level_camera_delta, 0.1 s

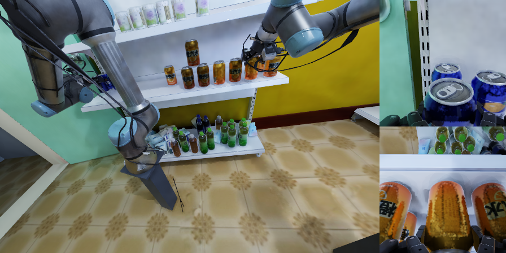R 291 193 714, 2 71 70, -100 0 3, 67. L -673 189 893, 2 33 94, 100 0 -2, 67. Camera 997, -11 61 79, 99 17 0

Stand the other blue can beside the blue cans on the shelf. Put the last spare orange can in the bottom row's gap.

R500500504500500500459 L500502503500500500459
